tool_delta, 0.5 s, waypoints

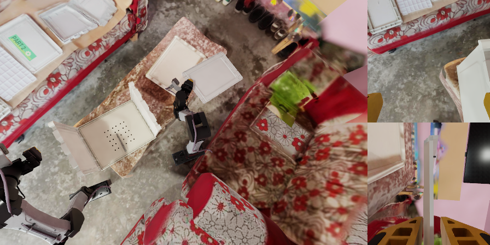R 231 1040 461, 44 11 89, 4 -99 10, 15. L -487 787 -3, -32 75 57, 87 0 49, 94. Camera 1180, 18 97 18, 98 -18 0

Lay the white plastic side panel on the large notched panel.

R690472481507545503485 L500500500
